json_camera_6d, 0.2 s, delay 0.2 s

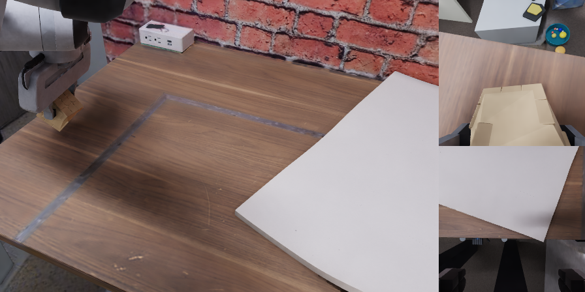R 379 113 244, 1 78 63, 92 24 -31, 78. L -320 -85 814, -16 79 59, 20 -56 80, 59. Camera 546, 0 -76 -66
{"right": {"position": [0.379, 0.113, 0.244], "rotation": [0.394, -0.584, 0.709, 0.919, 0.239, -0.314], "gripper": 0.078}, "left": {"position": [-0.320, -0.085, 0.814], "rotation": [-0.967, -0.246, 0.068, 0.200, -0.560, 0.804], "gripper": 0.059}}

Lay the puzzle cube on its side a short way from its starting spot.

{"right": {"position": [0.379, 0.113, 0.244], "rotation": [0.394, -0.584, 0.709, 0.919, 0.239, -0.314], "gripper": 0.078}, "left": {"position": [-0.341, -0.087, 0.824], "rotation": [-0.887, -0.416, -0.203, 0.088, -0.582, 0.809], "gripper": 0.055}}
